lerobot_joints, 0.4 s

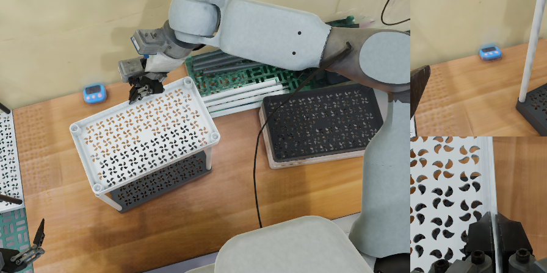R joints -129 -76 96 74 75 -26 -54, 495 159 328, -10 57 -82, 98 18 0, 4. L joints 103 -69 -100 -116 -35 25 69, 299 458 291, 90 -36 -25, -37 -93 1, 101. Camera 91 83 1208, 30 -8 -95, -25 -97 0
{"right_j1.pos": -129.1, "right_j2.pos": -75.9, "right_j3.pos": 96.4, "right_j4.pos": 73.9, "right_j5.pos": 75.2, "right_j6.pos": -26.3, "right_j7.pos": -54.0, "right_grip.pos": 4, "left_j1.pos": 103.4, "left_j2.pos": -68.7, "left_j3.pos": -100.0, "left_j4.pos": -115.6, "left_j5.pos": -34.6, "left_j6.pos": 25.1, "left_j7.pos": 69.4, "left_grip.pos": 100}

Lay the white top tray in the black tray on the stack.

{"right_j1.pos": -126.0, "right_j2.pos": -62.5, "right_j3.pos": 93.1, "right_j4.pos": 83.2, "right_j5.pos": 72.3, "right_j6.pos": -24.6, "right_j7.pos": -55.2, "right_grip.pos": 0, "left_j1.pos": 103.4, "left_j2.pos": -68.7, "left_j3.pos": -100.0, "left_j4.pos": -115.6, "left_j5.pos": -34.6, "left_j6.pos": 25.1, "left_j7.pos": 69.4, "left_grip.pos": 100}
